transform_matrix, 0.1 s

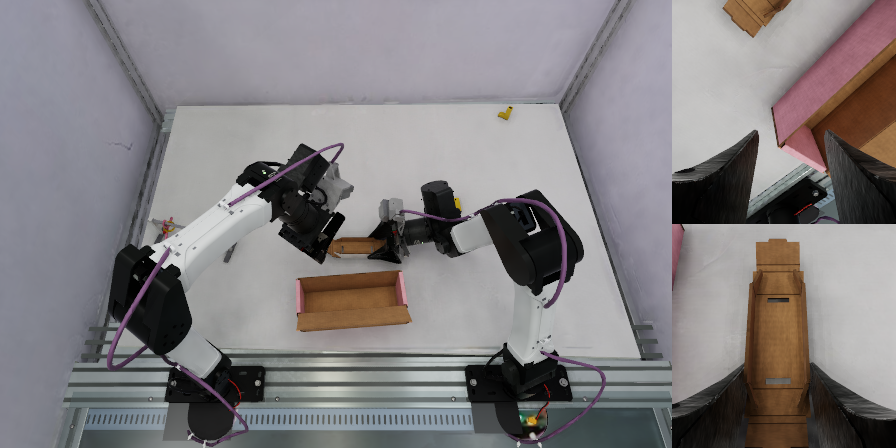R 304 -25 19, -1 95 -30, 100 1 1, 45. L 238 100 135, 12 -33 -94, -65 -74 18, 50. Camera -167 21 946, 50 4 -87, 0 -100 -4
right matrix: -0.008 1.000 -0.007 0.304 0.299 0.009 0.954 -0.025 0.954 0.006 -0.299 0.019; gripper: 0.045
left matrix: 0.752 -0.649 0.116 0.238 -0.588 -0.740 -0.326 0.100 0.297 0.177 -0.938 0.135; gripper: 0.050

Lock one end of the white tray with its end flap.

right matrix: 0.006 1.000 -0.002 0.304 0.309 0.000 0.951 -0.026 0.951 -0.006 -0.309 0.017; gripper: 0.034
left matrix: 0.461 -0.884 0.075 0.272 -0.725 -0.424 -0.543 0.075 0.512 0.196 -0.836 0.126; gripper: 0.054
